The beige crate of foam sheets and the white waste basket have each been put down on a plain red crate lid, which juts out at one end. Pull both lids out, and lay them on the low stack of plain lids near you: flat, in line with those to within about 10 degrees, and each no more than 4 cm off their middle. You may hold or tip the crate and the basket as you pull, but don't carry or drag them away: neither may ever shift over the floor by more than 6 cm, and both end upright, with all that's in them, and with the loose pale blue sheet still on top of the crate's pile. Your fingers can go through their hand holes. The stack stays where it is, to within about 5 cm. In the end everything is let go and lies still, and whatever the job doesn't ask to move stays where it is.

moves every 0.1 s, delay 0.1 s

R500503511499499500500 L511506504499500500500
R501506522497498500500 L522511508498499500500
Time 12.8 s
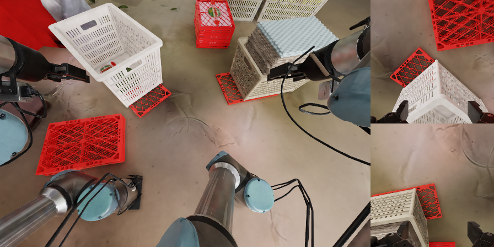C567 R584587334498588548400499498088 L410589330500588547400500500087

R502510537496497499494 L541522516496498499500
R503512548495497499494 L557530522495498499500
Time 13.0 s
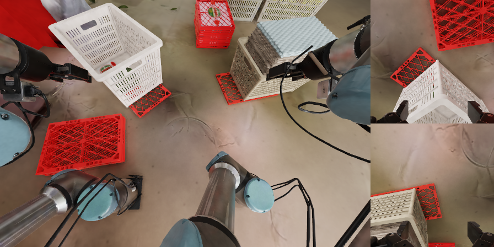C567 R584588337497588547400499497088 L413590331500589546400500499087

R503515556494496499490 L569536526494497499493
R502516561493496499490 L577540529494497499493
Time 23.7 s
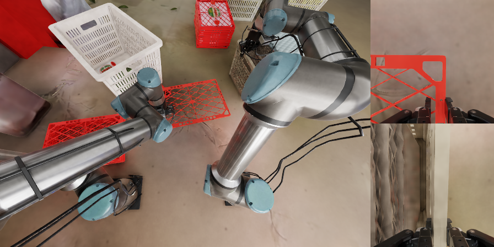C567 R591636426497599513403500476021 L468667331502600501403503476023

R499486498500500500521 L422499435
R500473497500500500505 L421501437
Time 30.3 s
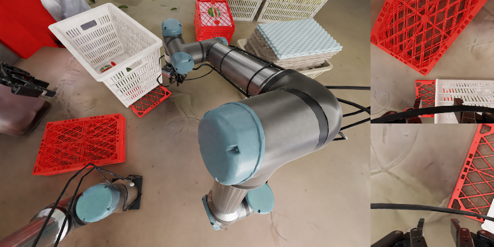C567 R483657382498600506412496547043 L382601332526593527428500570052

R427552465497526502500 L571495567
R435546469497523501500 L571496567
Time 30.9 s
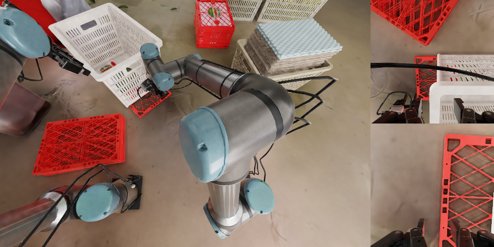C567 R462672372498600502428497569043 L407599356527593527429500570052

R492503497 L555497552
R495501499 L539498536
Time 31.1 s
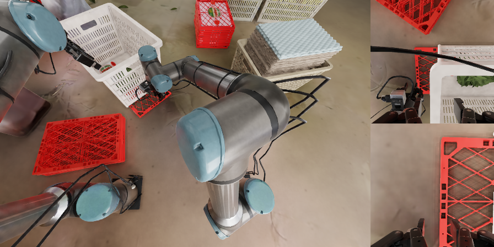C567 R461673371498600502429497570043 L415599364527593527429500570052

R497499500 L525499523
R498499500 L514499513
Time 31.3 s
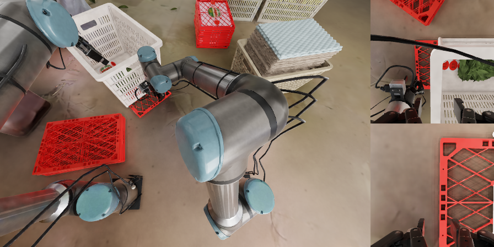C567 R460673371498600502429497571043 L419599368527593527429500570052

L508499507
L504499504
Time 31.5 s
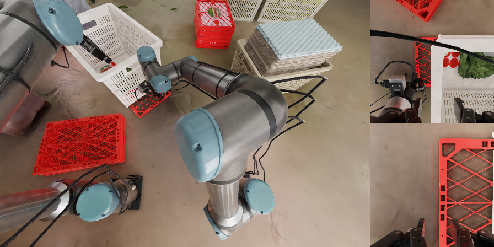C567 R460673371498600503429497571043 L420599369527593527429500570052

L502499502
hold
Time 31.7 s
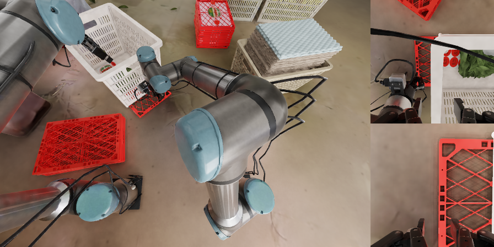C567 R460673371498600503429497571043 L421599370527593527429500570052

hold
hold
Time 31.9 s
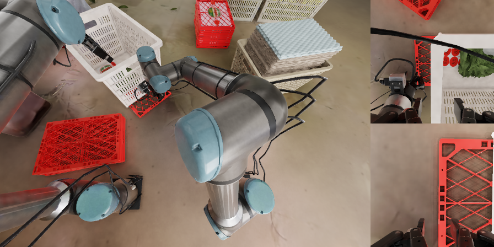C567 R460673371498600503429497570043 L421599370527593527429500570052

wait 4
R497509504 L501507501
R493518508 L504514503
R489532511 L508526507
R486543514500499500500 L512536511500499500500
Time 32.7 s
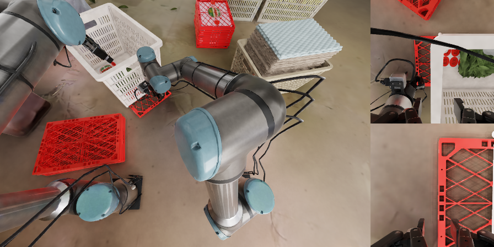C567 R459675372498600503429497571043 L421600370527593527429500570052

R488544511 L513540512
R490542507 L513540512
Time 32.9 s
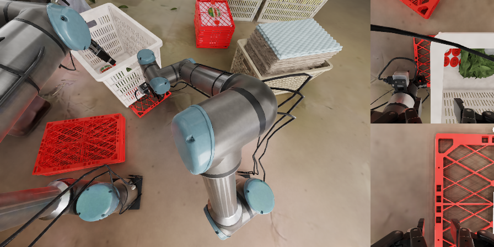C567 R458680374498600503429497570043 L423605371526593527429500570052

R494535504 L512537511
R496529502 L511535510
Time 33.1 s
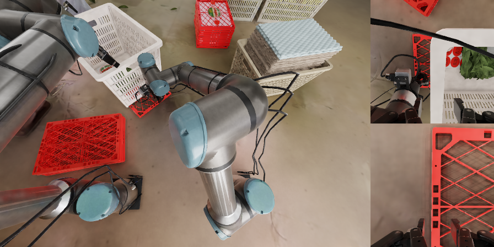C567 R457685375498600503429497570043 L424609373526593527428500570052

R497521500 L510531509
R498516499 L509529509
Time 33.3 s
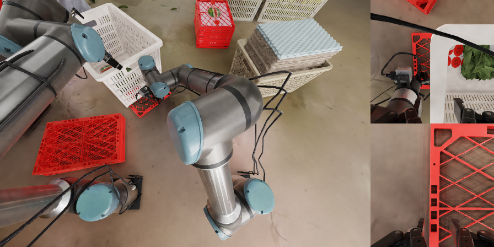C567 R456688375498600503429496570043 L425613374526593527428500570052

R499511498 L507521506
R499507498 L505514505
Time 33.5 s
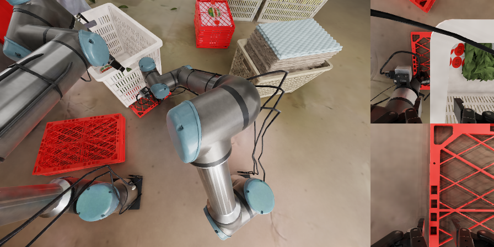C567 R456690375498600503429496570043 L426616375526593527428500570052

R499504498499500500460 L504509503500500500460
R499503499499500500460 L503505502500500500460
